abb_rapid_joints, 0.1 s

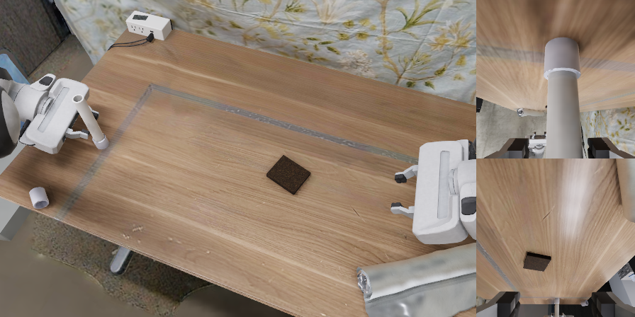R joints -55 32 51 -126 33 135 101, 538 -196 167, 0 73 -68, -100 0 0, 56. L joints 32 58 16 -80 -62 77 14, 529 522 91, 15 -93 -34, 99 17 -2, 46. Camera 146 -5 773, 51 18 -84, 33 -94 0
T_ROB_R: MoveAbsJ [-54.7,31.7,50.5,-125.7,33.4,135.1,101.5], vmax, fine, tool0;
T_ROB_R: g_MoveTo 55.8;
T_ROB_L: MoveAbsJ [31.9,58.2,15.9,-80.3,-61.9,77.2,14.0], vmax, fine, tool0;
T_ROB_L: g_MoveTo 46.2;

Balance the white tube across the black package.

T_ROB_R: g_MoveTo 59.1;
T_ROB_L: MoveAbsJ [32.0,58.1,15.6,-80.6,-62.4,78.0,14.4], vmax, fine, tool0;
T_ROB_L: g_MoveTo 47.6;
